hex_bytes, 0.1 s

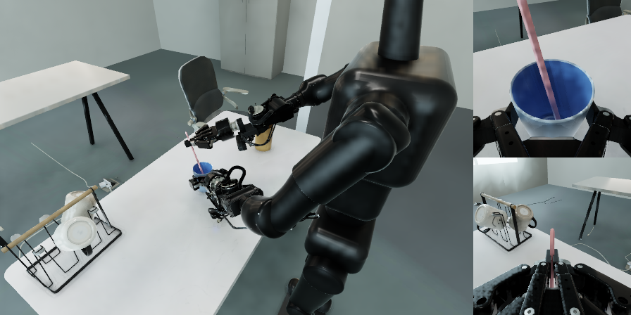R -170 515 745, -94 31 -15, -16 1 99, 6. L -131 665 749, -44 42 80, 88 0 48, 75. Camera 736, 0 61 79, 100 0 0

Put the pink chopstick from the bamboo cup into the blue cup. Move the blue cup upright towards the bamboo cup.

7DC8008117F77EB7F1FFF8008008008008008009B3
